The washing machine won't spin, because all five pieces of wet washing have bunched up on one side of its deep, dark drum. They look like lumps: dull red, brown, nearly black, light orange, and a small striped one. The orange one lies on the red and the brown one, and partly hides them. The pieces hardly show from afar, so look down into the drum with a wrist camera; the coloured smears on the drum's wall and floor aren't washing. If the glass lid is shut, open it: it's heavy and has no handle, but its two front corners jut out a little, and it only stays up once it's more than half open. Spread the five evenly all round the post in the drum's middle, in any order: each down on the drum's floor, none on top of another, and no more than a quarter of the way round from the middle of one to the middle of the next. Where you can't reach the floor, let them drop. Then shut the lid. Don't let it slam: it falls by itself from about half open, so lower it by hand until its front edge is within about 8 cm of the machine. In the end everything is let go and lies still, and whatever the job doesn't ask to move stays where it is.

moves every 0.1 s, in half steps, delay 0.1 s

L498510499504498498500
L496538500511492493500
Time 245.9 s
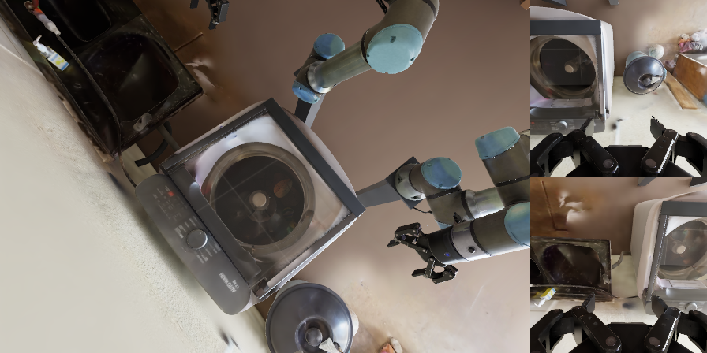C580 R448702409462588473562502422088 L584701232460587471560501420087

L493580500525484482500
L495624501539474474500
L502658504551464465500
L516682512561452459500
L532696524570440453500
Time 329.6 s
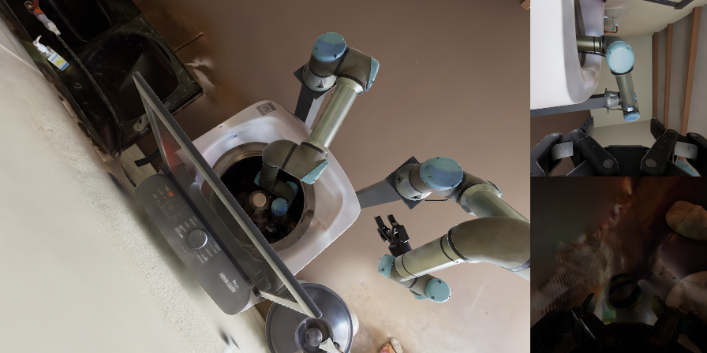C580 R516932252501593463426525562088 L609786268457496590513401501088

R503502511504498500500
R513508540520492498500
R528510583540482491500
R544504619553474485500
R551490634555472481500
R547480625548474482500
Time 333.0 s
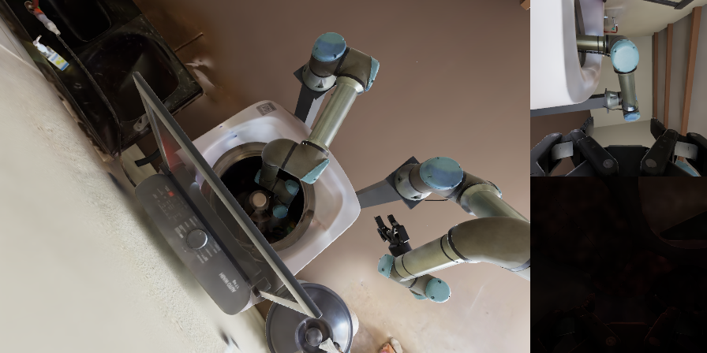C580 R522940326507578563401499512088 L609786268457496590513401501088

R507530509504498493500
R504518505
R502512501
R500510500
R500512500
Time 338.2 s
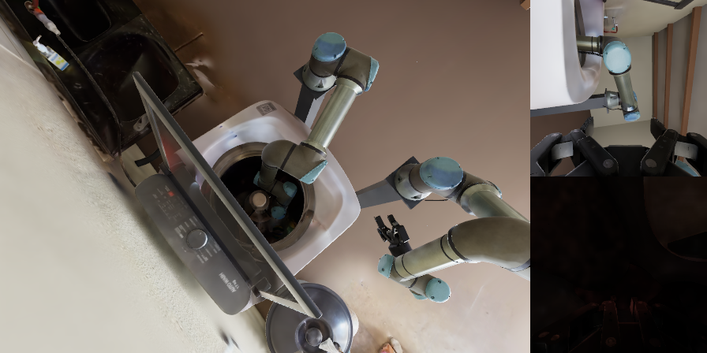C580 R521946326507576564401501510023 L609786268457496590513401501088

R508504495
R506500494497504501500
R504500493
R506500494496502500500
R503500495
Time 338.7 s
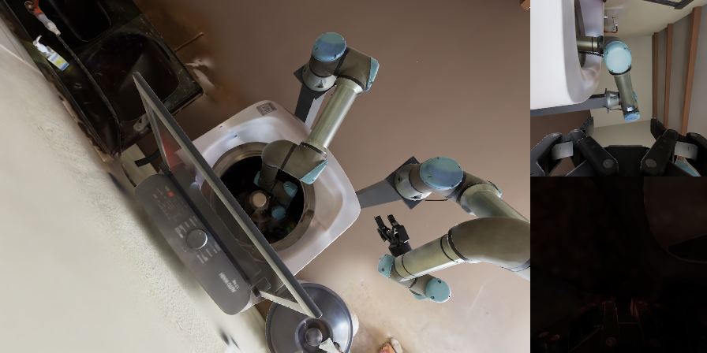C580 R522946324508578562401501513023 L609786268457496590513401501088

R505500496497502501500
R504500498
R505502496497502501500
R504500498
R505500496497502501500
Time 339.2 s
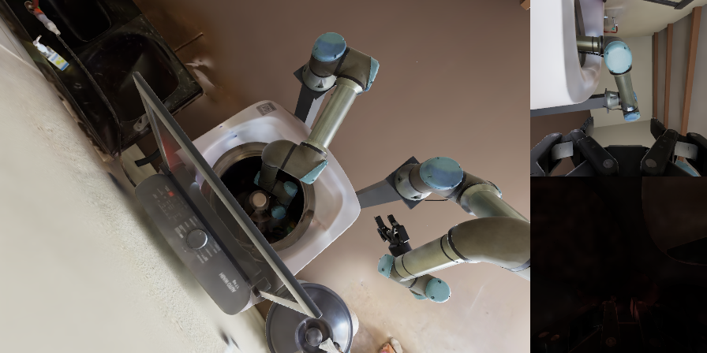C580 R522946323509580560401500514023 L609786268457496590513401501088

R505500496
R506502497497502501500
R504500498
R504500498
R504500498497502501500
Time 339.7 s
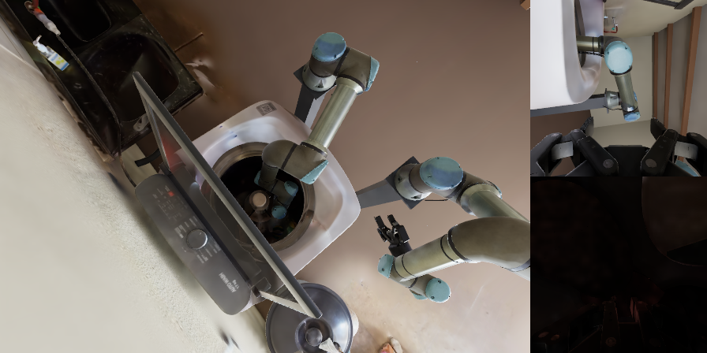C580 R523946322509581559401500515023 L609786268457496590513401501088

R504500498
hold
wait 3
R502502501
R502504501
R500506500
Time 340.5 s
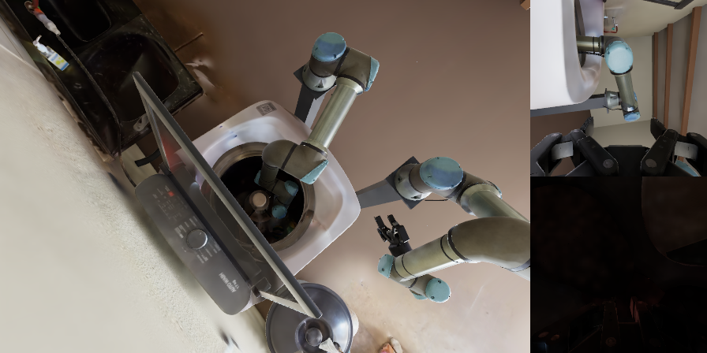C580 R523946321509581557401500516023 L609786268457496590513401501088

R502506504
R502506504
R502506504
R504506500
R505504499500504500500
R506504494497506501500
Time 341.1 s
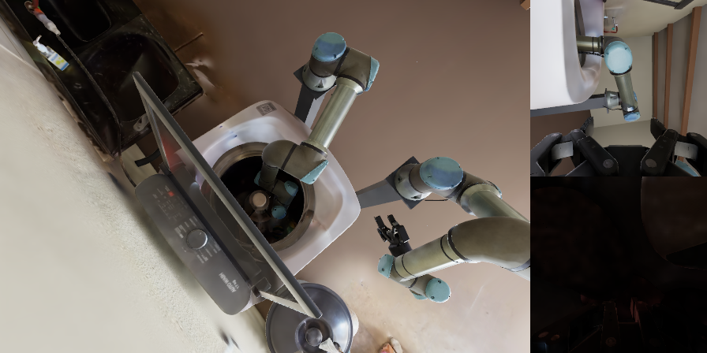C580 R523947320509581557401500516023 L609786268457496590513401501088

R507504492497506501500
R504502493
R504502493497504501500
R504502493
R505502491495504501500
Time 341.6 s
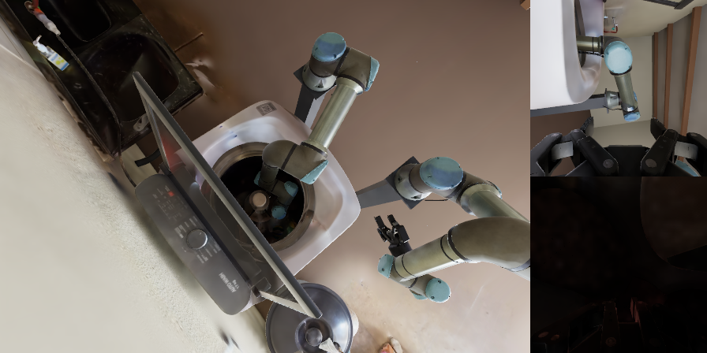C580 R524948319511583555402500520023 L609786268457496590513401501088

R502500492
R502500492497504501500
R501500494
R501500494497504501500
R502500497
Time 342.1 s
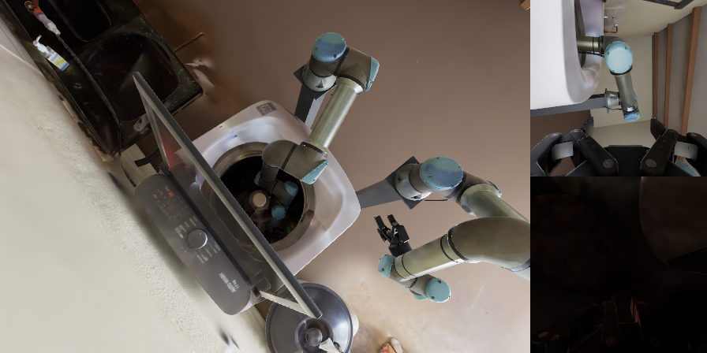C580 R525948317512584553403499522023 L609786268457496590513401501088

R503500495
R501500494500502500500
R501500494497502501500
R503500495
R503500495497502501500
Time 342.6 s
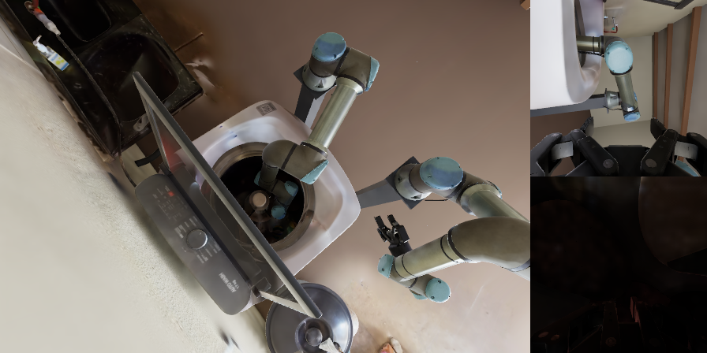C580 R525948316512585552403499524023 L609786268457496590513401501088

R501500494
R501500494497504501500
R501500494
R501500494
hold
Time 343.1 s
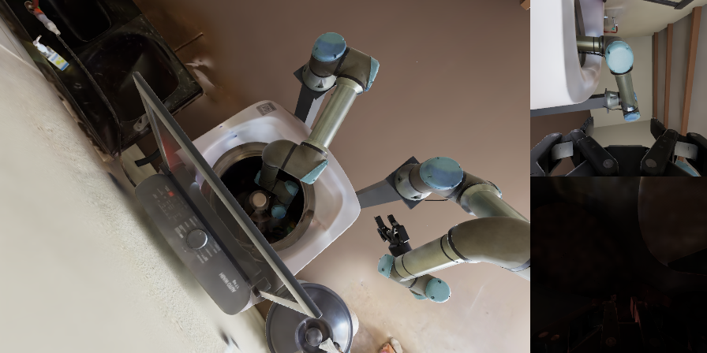C580 R526948315513586550404499526023 L609786268457496590513401501088

hold
hold
hold
hold
hold
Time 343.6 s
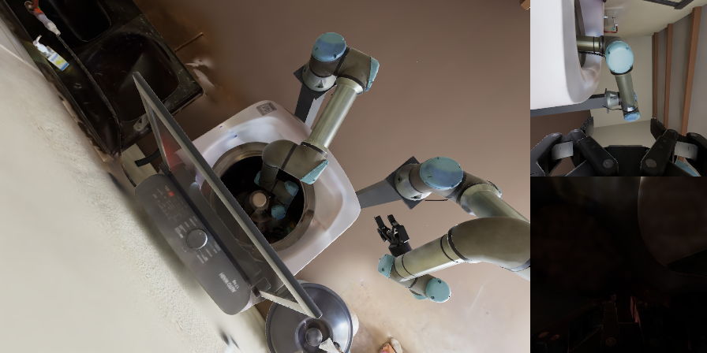C580 R526948315513586550404499526023 L609786268457496590513401501088

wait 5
R502502501
hold
R502504501
R501504503
R501504503
R499504502
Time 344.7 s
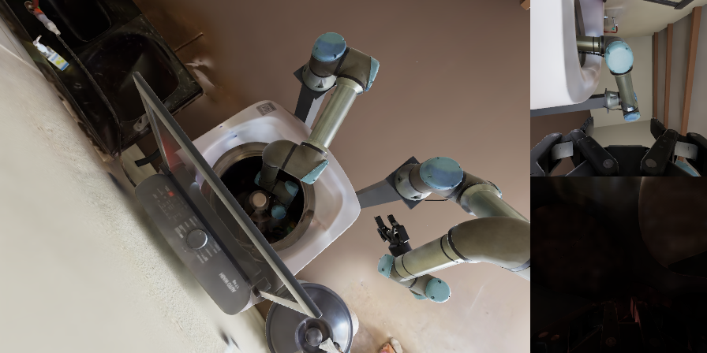C580 R526948315513586550404499526023 L609786268457496590513401501088

R500504500
R502502497500504500500
R503500495497506501500
R504500493497506501500
R501500494
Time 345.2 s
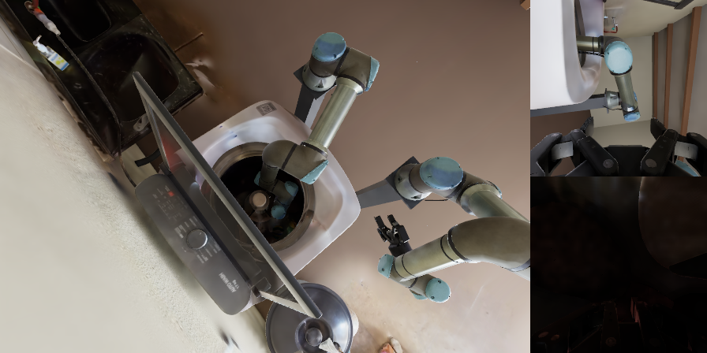C580 R526949314514586549404499529023 L609786268457496590513401501088

R500498493499502502500
R501498494499504502500
R501498494
R502498492497504501500
R501498491
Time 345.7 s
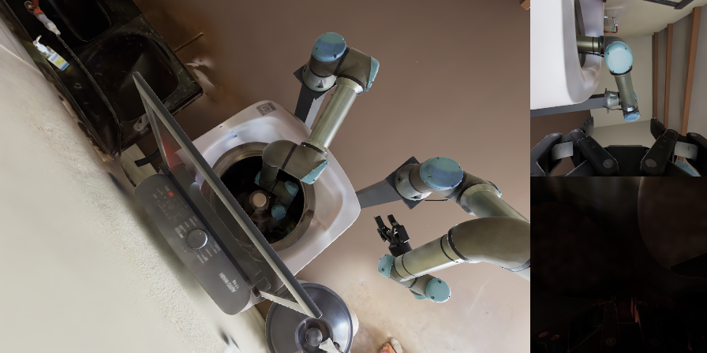C580 R527949313515587548405499531023 L609786268457496590513401501088

R501498494
R499496495500502500500
R500496493498504499500
R500498493
R500498493497504501500
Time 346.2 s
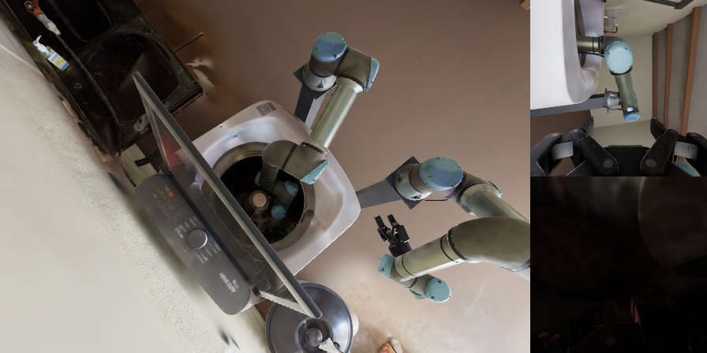C580 R527949312516587546406500533023 L609786268457496590513401501088

R500498493
R501498494499504502500
R500496493
R500498496
R499498497
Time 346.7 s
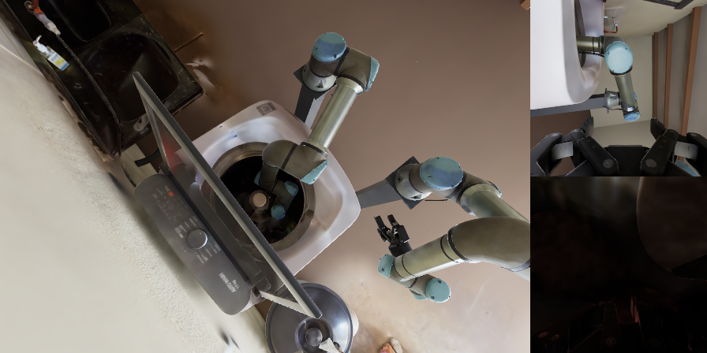C580 R527949311516588545406499535023 L609786268457496590513401501088

R499498497
hold
hold
hold
hold
hold
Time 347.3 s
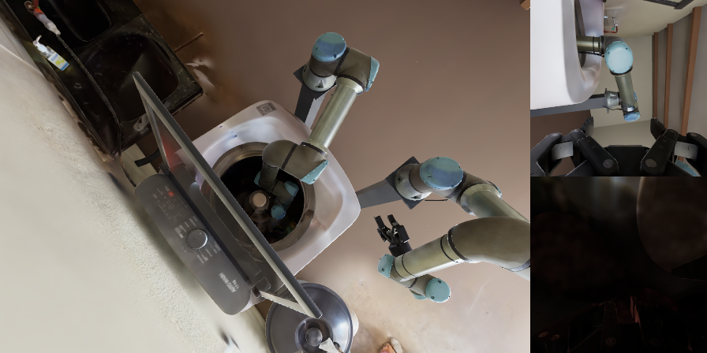C580 R527949311516588545406499535023 L609786268457496590513401501088

hold
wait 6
R500502500
R500504500
R500506500
R501506498497502501500
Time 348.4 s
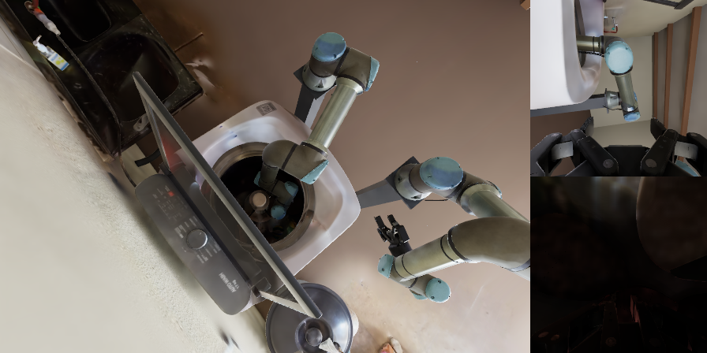C580 R527949310516588545406499535023 L609786268457496590513401501088

R504504498
R506502494497506501500
R503502490497508501500
R504502486496510502500
R504502486496510502500
